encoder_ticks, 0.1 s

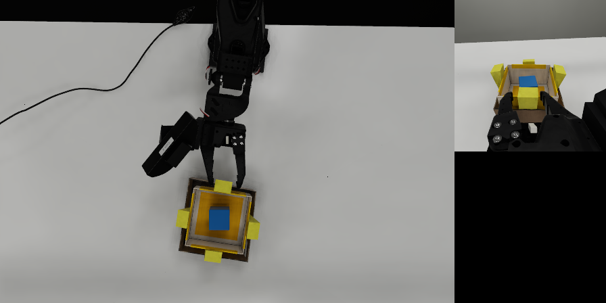R joints 2 -55 89 -18 93, 217 -3 98, 96 -3 -28, -3 -100 0, 35. Camera 184 -2 738, -2 0 -100, -11 99 1
2072,1418,3062,1848,3109,35

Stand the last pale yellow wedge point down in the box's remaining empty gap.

2075,1292,3045,1981,3106,36
